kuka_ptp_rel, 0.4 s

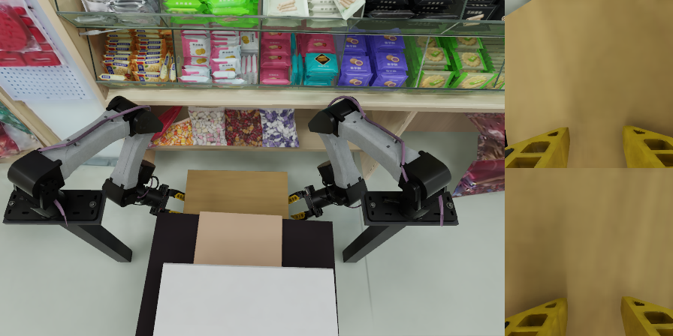R joints 31 198 60 77 -51 106, 116 -179 189, -14 82 -55, -90 -34 -27, 36. L joints -31 199 60 79 47 -108, 125 182 181, -8 -81 -59, 91 -30 29, 36. Camera -276 -25 1260, 45 -2 -89, 0 -100 2

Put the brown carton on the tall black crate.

R: PTP_REL {A1 1.32, A2 -5.37, A3 -6.22, A4 0.60, A5 2.24, A6 -0.31}
R: GRIP(36.8)
L: PTP_REL {A1 -1.17, A2 -6.14, A3 -6.46, A4 0.75, A5 -2.16, A6 1.10}
L: GRIP(36.6)
